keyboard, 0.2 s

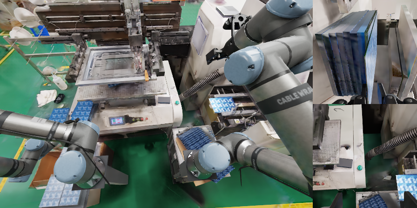R 291 369 486, -5 89 46, 100 0 10, 88. L -596 895 435, 46 17 87, 5 -99 17, 20. Camera 998, 2 83 56, 100 -2 0

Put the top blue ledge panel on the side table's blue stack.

L> r6 s1 i1 l1 x16
